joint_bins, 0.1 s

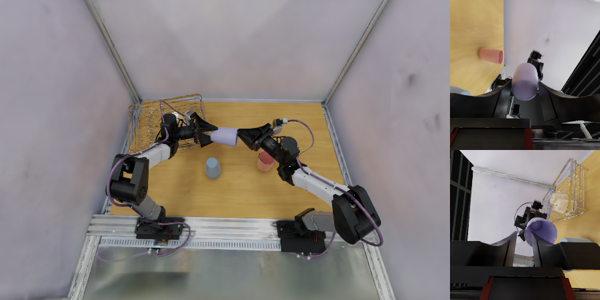R joints 30 73 35 44 -16 83, 307 -37 289, 69 72 10, 18 -4 -98, 34. L joints -11 91 48 34 61 -91, 334 73 242, 30 -95 -7, 17 -2 98, 62. Camera -170 16 945, 52 1 -86, 3 -100 0

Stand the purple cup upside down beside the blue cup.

121 124 127 125 119 127 102 127 124 138 95 124 148 62
